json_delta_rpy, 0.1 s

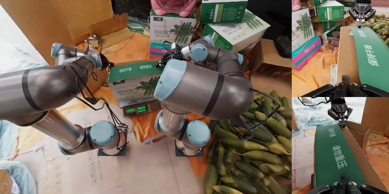R 420 -44 389, 2 81 -59, 100 -3 0, 0. L 436 242 379, 18 -79 -59, -97 -22 0, 0. Camera -198 5 1128, 47 3 -88, 1 -100 -2

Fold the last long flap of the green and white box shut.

{"right": {"position": {"x": 0.0, "y": -0.1, "z": -0.7}}}
